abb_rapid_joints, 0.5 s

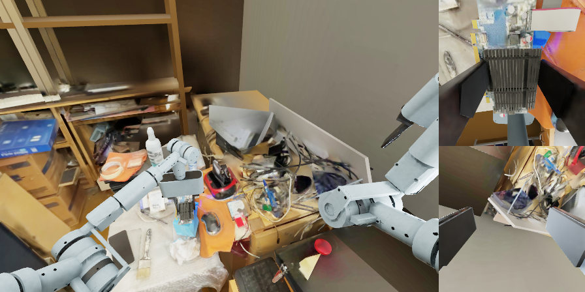R joints -13 107 -89 118 -40 -156 14, 485 -423 548, 39 -4 -92, 62 75 24, 88. L joints -147 -106 125 -53 -15 96 -45, 656 138 139, 2 -2 -100, 13 -99 2, 58. Base. Camera 117 2 835, 81 0 -59, 0 -100 0
T_ROB_R: MoveAbsJ [-13.3,106.5,-88.6,118.0,-40.5,-156.3,13.8], vmax, fine, tool0;
T_ROB_R: g_MoveTo 87.7;
T_ROB_L: MoveAbsJ [-146.6,-105.8,124.9,-52.6,-14.6,96.3,-44.9], vmax, fine, tool0;
T_ROB_L: g_MoveTo 58.1;
Set_base [0.0,0.0,0.0];

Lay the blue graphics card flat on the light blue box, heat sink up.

T_ROB_L: MoveAbsJ [-147.0,-104.5,128.9,-50.4,-18.2,93.0,-46.2], vmax, fine, tool0;
T_ROB_L: g_MoveTo 52.2;
